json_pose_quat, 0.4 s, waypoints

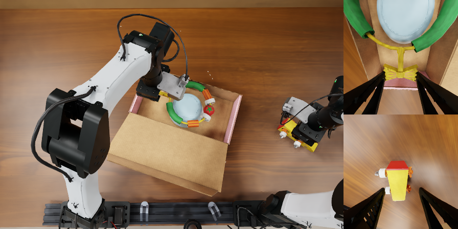R 250 -383 59, 6 -3 -100, 79 -61 6, 68. L 369 76 91, 2 -6 -100, -94 34 -4, 61. Camera 65 30 788, 30 0 -95, -1 -100 0
{"right": {"position": [0.250, -0.383, 0.059], "rotation": [0.026, 0.897, 0.441, 0.018], "gripper": 0.068}, "left": {"position": [0.369, 0.076, 0.091], "rotation": [0.010, 0.574, -0.819, 0.029], "gripper": 0.061}}

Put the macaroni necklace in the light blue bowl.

{"right": {"position": [0.243, -0.379, 0.030], "rotation": [-0.003, 0.898, 0.441, -0.004]}, "left": {"position": [0.362, 0.084, 0.054], "rotation": [0.010, 0.582, -0.813, 0.007], "gripper": 0.050}}
